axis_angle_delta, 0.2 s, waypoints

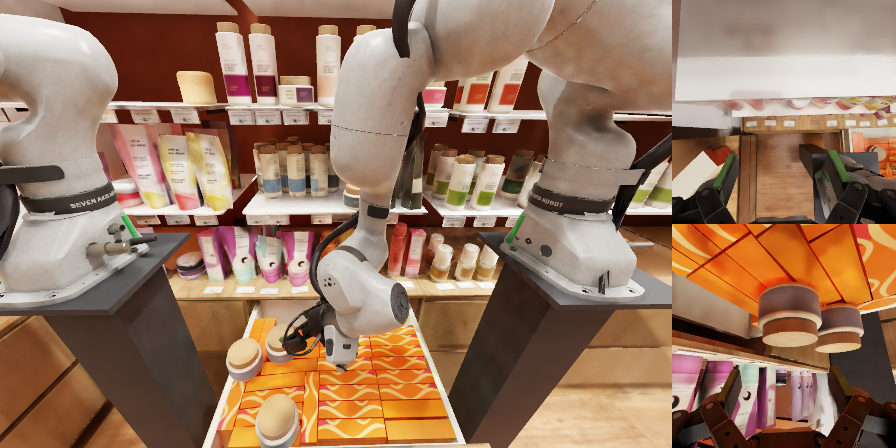R 5 92 315, 39 64 -66, -86 51 -2, 91. L 137 683 956, 49 -1 -87, 1 -100 2, 91. Camera -427 -3 851, 89 -3 -46, -2 -100 1

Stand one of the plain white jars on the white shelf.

right position: -0.3 0.3 -0.6; rotation: -0.30 0.71 0.64 1.1
left gripper: 9.1
